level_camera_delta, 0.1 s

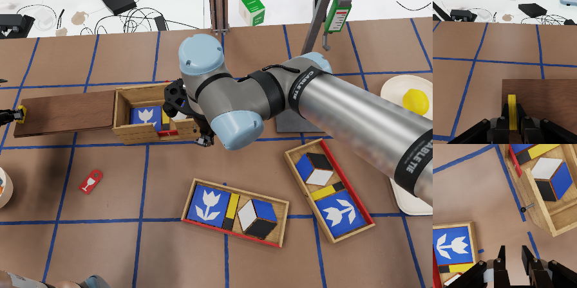R -43 668 327, 0 100 0, 35 0 94, 26. L -603 663 413, -6 77 63, 99 0 10, 13. Camera 798, -4 91 42, 100 5 0

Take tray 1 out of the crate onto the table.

R477497510500492500499 L500500500500500500487
